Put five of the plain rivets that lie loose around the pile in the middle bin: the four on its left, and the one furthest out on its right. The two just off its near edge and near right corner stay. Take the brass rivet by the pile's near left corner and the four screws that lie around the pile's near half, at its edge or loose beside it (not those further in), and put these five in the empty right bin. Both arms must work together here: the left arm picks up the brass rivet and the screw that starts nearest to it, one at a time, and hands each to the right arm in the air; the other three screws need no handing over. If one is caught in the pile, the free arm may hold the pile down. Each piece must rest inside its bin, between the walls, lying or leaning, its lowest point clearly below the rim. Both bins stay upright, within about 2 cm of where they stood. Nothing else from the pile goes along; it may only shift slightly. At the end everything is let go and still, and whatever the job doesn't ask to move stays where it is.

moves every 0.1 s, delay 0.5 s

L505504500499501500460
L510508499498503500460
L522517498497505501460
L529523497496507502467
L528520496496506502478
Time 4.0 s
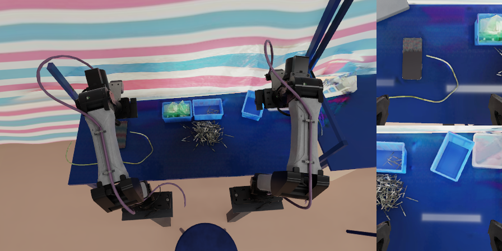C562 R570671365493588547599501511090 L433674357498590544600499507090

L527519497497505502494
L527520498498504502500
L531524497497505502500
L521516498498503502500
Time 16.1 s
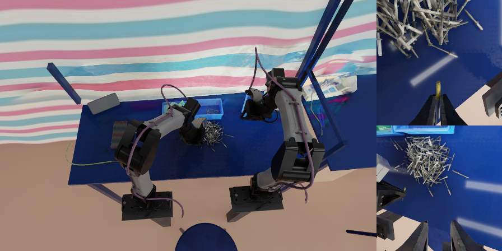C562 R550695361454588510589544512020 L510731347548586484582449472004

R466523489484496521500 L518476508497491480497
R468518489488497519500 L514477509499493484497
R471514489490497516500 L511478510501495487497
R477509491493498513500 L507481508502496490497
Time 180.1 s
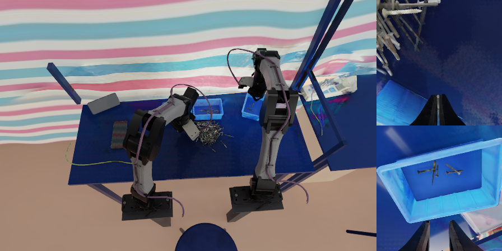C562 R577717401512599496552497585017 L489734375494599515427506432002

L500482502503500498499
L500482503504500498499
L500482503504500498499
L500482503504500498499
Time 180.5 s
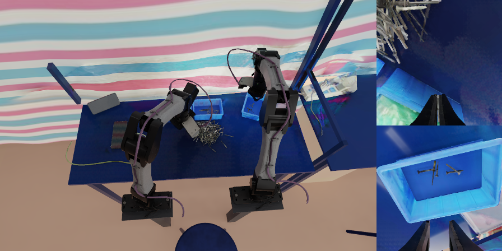C562 R577717401512599496552497585017 L488729374494599514427505432002

L500483503504500498499
L500483503504500498499
L500483503504500498499
L500483503503500498499
L500484503503500498499
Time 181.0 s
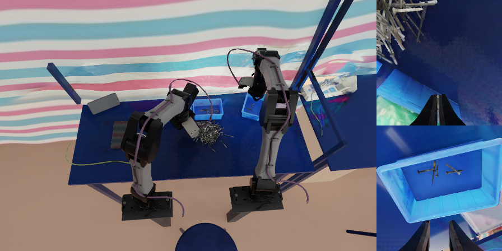C562 R577717401512599496552497585017 L488729374494599513427504432002

L500486503503500499499
L500488503
L500489503
L500489503
L500489503
L500489503
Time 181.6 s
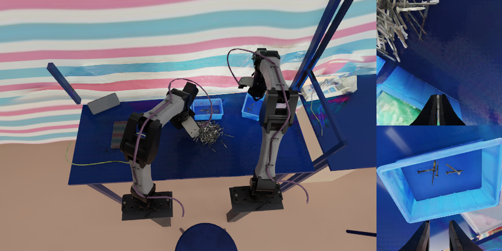C562 R577717401512599496552497585017 L488727374494599514427506432002

L500489503
L500489503
L500489503
L500490503
L500493502
L499497501
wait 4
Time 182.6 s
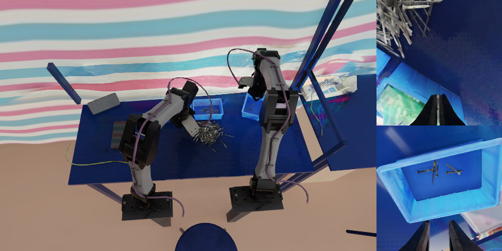C562 R577717401512599496552497585017 L488725375495599516427508433002

L503501504500498499499
L508501507500496497499
L519501515499492493499
L529504521497487490499
L526510516495489491499
L529514514493487490499
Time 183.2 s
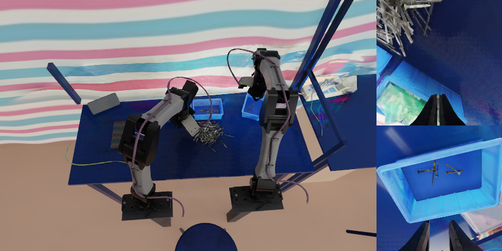C562 R577717401512599496552497585017 L488724375495598517427508433002

L531514513492486488499
L534512516493486488499
L537512517493485487499
L539512517493484486499
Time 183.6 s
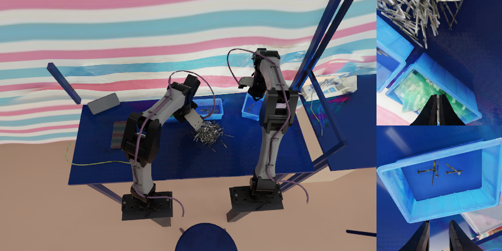C562 R577717401512599496552497585017 L493720381501598520432515429002

L538513515493485487499
L539515515493484486499
L541516517492483485499
L535516513493486487499
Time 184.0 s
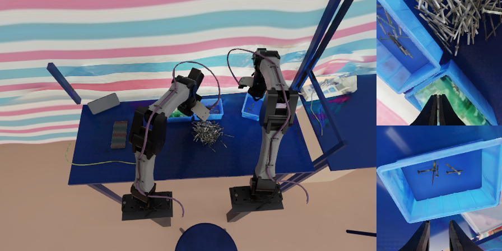C562 R577717401512599496552497585017 L501720389509598519443520421002

L533528512493489489499
L531539510494491491499
L527536509495494493499
L522539506497496495499
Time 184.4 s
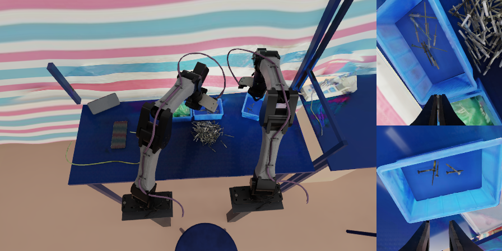C562 R577717401512599496552497585017 L510720396518596519458525413002

L518538505498498496499
L516536505499499496499
L513540500498499497499
L510536496497499498514
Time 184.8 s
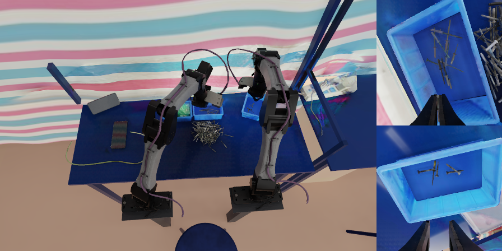C562 R577717401512599496552497585017 L517725401524595517470524408002

L510528496497500498513
L510521498497500498509
L510521497497500498500
L509520497497500499500
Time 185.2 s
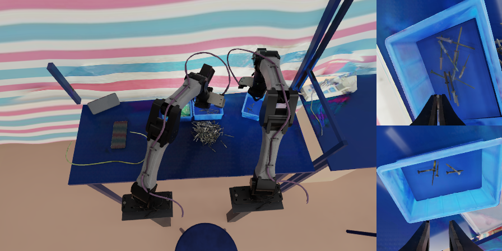C562 R577717401512599496552497585017 L520730403526595519472526407002

L509519497497500498500
L508513496497500498500
L508508496497500498500
R495501497500502500482 L506493495497500499500
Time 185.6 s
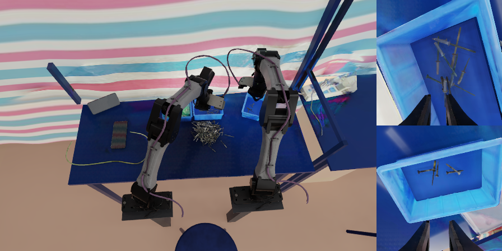C562 R577717401512599496552497585017 L520733403526595518473526407013

R491501494501504501482 L504479494
R491500494501504501500 L504479495
R483496491504508502500 L496476490497500499531
R477493489507511502500 L488472484497500499531
R472493485508513503500 L485465483497500499516
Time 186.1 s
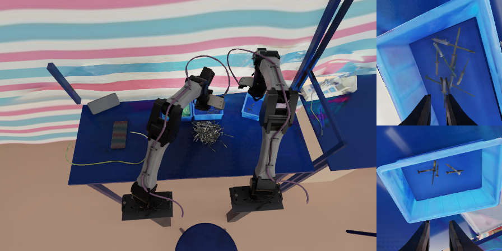C562 R577717401512599496552497585011 L520733403526595518473525407013

R467494485509515504500 L477470481497501499500
R465496485510518505500 L468483478495501500500
R463499484509519505500 L462495474493501501500
R461499484509520506500 L461502473492502502500
